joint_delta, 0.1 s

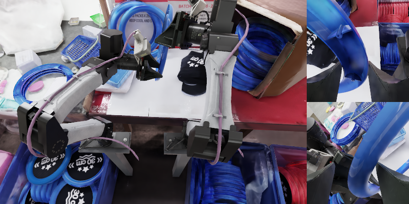R joints -8 56 72 -39 -65 14, 226 -64 388, 52 83 -17, 65 -52 -56, 65. L joints -24 56 46 -11 61 26, 190 -51 275, 6 -98 -18, -99 -3 -14, 40. Camera -261 -54 762, 53 4 -84, 3 -100 -3

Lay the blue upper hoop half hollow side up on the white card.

R480502511472477477501 L511496502498509511460
